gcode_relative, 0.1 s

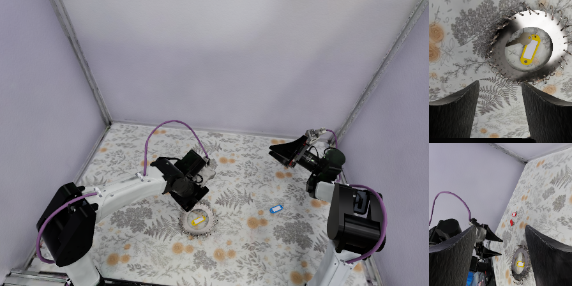R 465 -219 229, 56 82 9, 40 -17 -90, 66. L 294 77 99, 30 -20 -93, -65 -76 -4, 54. Camera -87 -32 847, 67 4 -74, 9 -100 3

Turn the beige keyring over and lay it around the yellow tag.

T1 G91 G1 X0.0 Y0.0 Z0.0 A0.0 B0.0 C0.0 S65.9
T2 G91 G1 X5.2 Y8.9 Z5.0 A-0.4 B-0.3 C0.7 S54.3
